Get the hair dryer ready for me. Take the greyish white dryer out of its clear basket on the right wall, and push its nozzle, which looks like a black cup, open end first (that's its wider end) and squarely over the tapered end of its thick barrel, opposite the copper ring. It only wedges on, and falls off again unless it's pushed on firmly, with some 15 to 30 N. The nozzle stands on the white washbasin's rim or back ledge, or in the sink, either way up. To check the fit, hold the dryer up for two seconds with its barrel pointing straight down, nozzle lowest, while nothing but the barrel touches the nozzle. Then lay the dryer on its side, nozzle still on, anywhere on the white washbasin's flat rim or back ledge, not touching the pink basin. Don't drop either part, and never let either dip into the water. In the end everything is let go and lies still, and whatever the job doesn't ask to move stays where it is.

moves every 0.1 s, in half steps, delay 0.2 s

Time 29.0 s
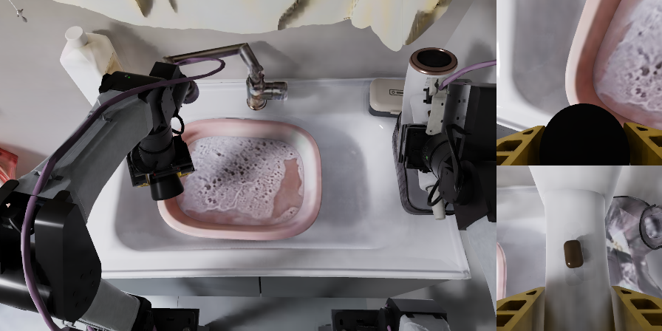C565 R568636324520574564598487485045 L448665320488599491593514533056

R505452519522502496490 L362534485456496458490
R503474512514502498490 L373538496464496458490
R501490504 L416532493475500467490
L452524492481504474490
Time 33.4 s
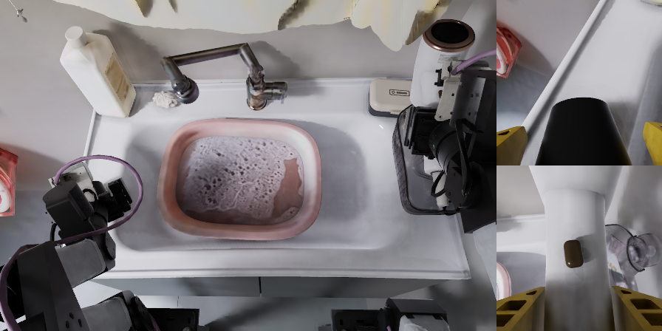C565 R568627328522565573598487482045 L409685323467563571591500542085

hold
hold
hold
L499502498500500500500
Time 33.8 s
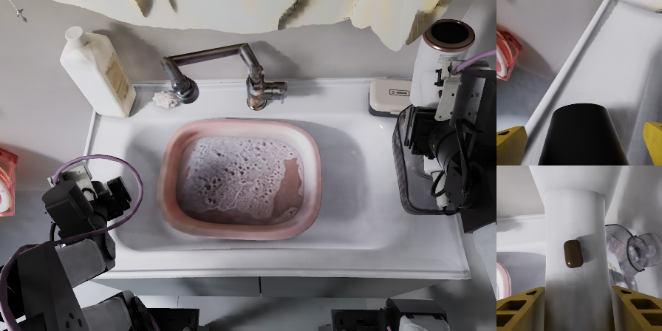C565 R568627328522565573598487482045 L408685324466561571591500542085

L498500501502500501500
L499504498
L501510496
L502514493
L502516491498500499500
L499510496
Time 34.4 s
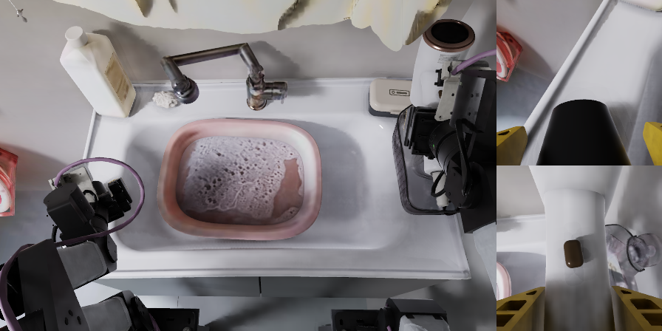C565 R568627328522565573598487482045 L409686323466561572591500542085

L499508496
L499508496498500499493
L499508496498500499492
L498506499498500501495
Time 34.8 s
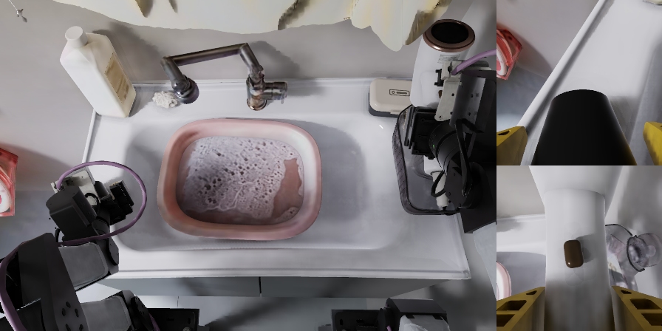C565 R568627328522565573598487482045 L409687322466561572591500542084

L498506499
L498504499
L498504499
L498504499500500500460
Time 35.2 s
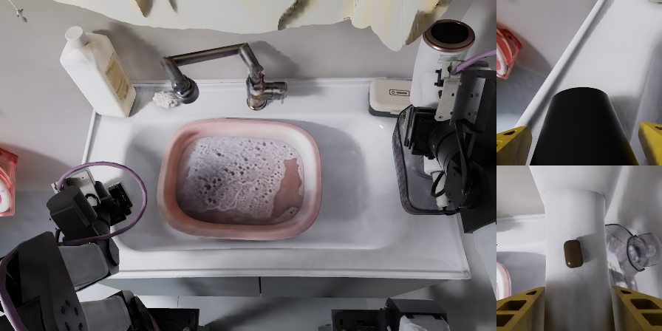C565 R568627328522565573598487482045 L409687322466561572591500542078

L499504498499500498460
L500502500500500500460
L502502499500500500460
L502502499498500501460
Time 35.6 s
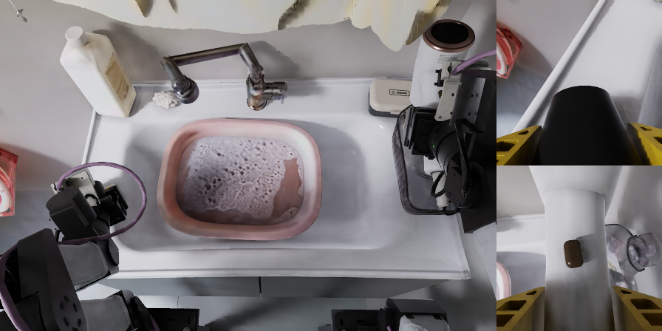C565 R568627328522565573598487482045 L409687322466561571590500543061

L511512487484510500490
L520522474469518500490
L518512475455534508490
L515502477444544515490
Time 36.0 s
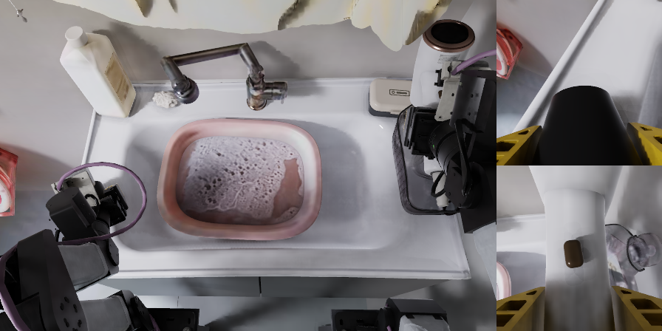C565 R568627328522565573598487482045 L409687322467562571591502541061

L509488485433558522490
L506478492429568527490
L504480491421574531490
L506488484417578532490
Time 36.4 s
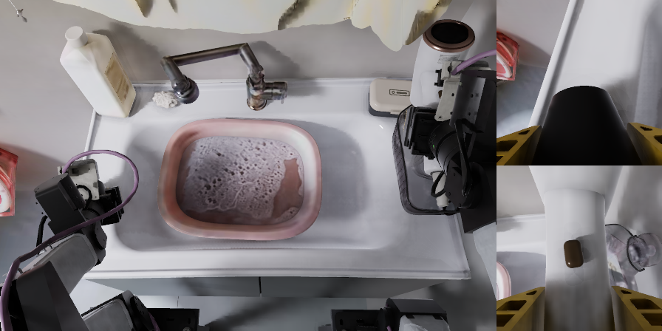C565 R568627328522565573598487482045 L409684322473574562596518520061

L508502477411580532490
L508506475408580535490
L504502476410580536490
L500498477411580538490
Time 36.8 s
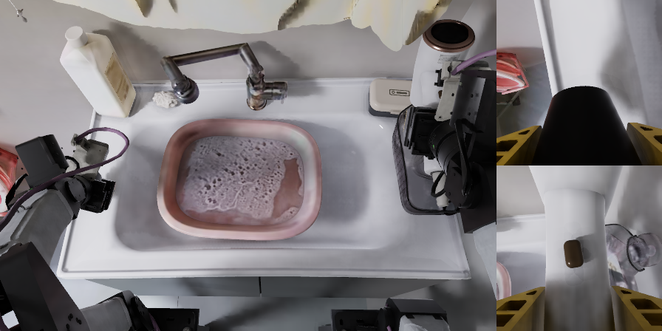C565 R568627328522565573598487482045 L408680325479588542591533475061

L496498478413580539490
L493498481413580539490
L492506486417576538490
L493508489419572538490
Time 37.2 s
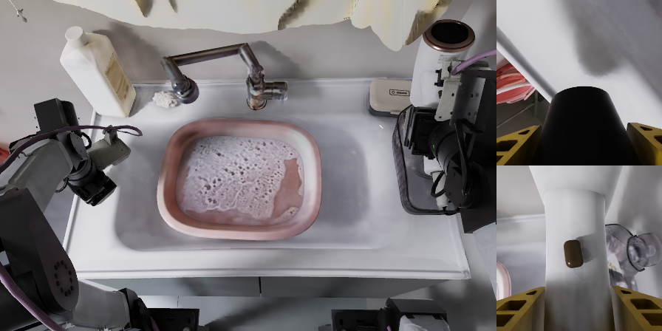C565 R568627328522565573598487482045 L408680327474595516565529430061

L496512493434558532490
L496512493447546526490
R482504501502492501490 L494514485463528518490
R463508501503486503490 L492518479474516511490
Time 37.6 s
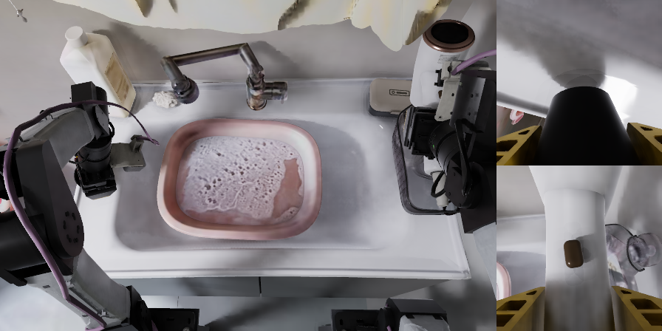C565 R568627328522565573598487482045 L408684330461592497533511406061

R428520500503472505490 L495510481481508507490
R399534500502460508490 L497502482487504506490
R374544500501452510490 L497498482487502506526
R362544501501446510490 L499498482489502505526
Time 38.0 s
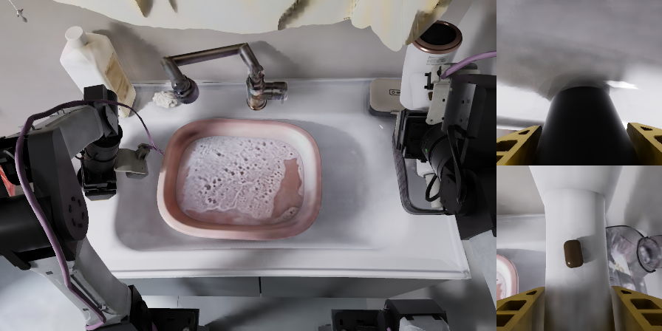C565 R562628327516565575599488490045 L407687330457590492525503403061

R356538503503446512490 L508476477486500502532
R354530501506446513490 L518454473482500496510
R352524502506448513490 L526428481494496485505
R348524503504448514490 L532408496510492475500
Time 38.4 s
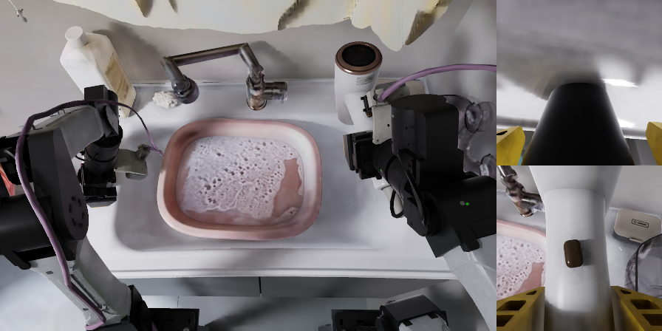C565 R541635325491567574598492519045 L408687329456589490524501403092

R348524503501450512490 L529400492528482457500
R347522501501452512490 L523402486540472442500
R346516497501452512490 L511416472546464430500
R344506498504454514490 L513426470548464423500
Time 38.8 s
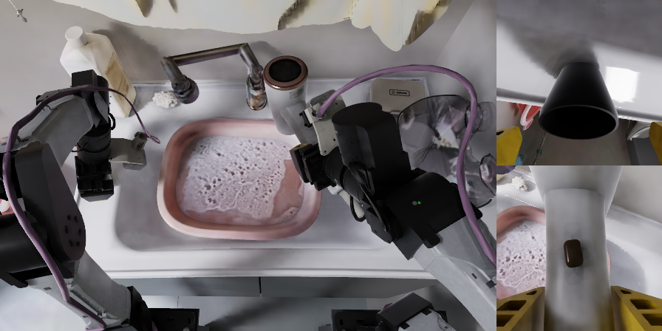C565 R518639324468566568589496546045 L410675330467594497527506404094

R342494498506456515490 L521438470549468421500
R339478501511458518490 L529444468551470420500
R336470504514460521490 L529444470553472420500
R334470505514460521490 L528438472558472421500
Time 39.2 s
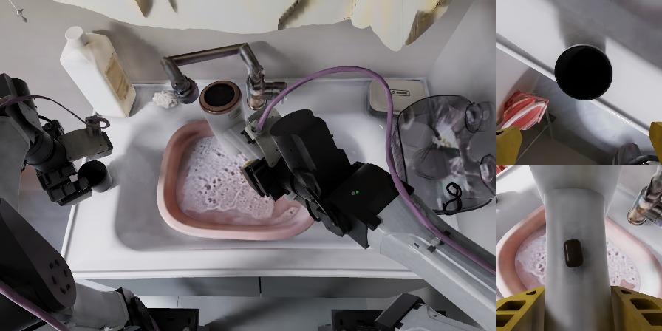C565 R496645321452569555576500565045 L406664325494598519552519417094

R336476504513462519490 L526432474563470424500
R335480502513464517490 L527428476565470425500
R337486500513464517490 L527424476567470426500
R338488497513464517490 L522420480568470428500
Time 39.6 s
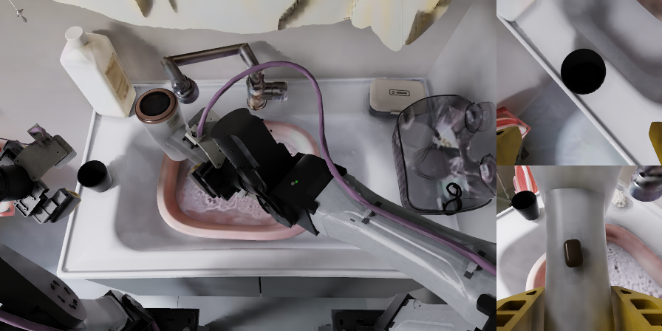C565 R472645321439564547562502578045 L403658318518587546575518436094

R340496497513466517490 L519426476566470435500
R342502496511468518490 L517428477563470440500
R353506499510472516490 L518440483551478451500
R366508500510476516490 L516446490542484462500
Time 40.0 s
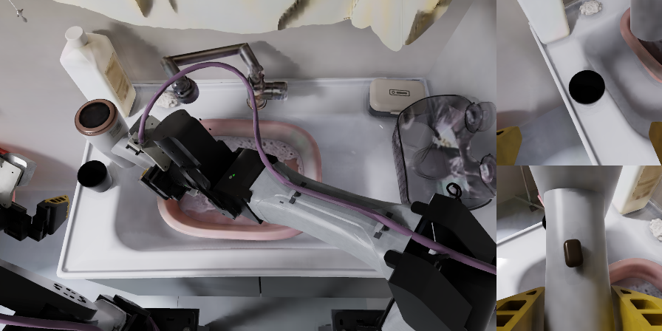C565 R449648321430561538549501587045 L401652313527563573590509458094

R411520499507482513490 L518456499530492473500
R451530496506488509490 L519464501522496482500
R476520496504492507490 L519470503515500486500
R482508496504494507490 L517474502511500489500
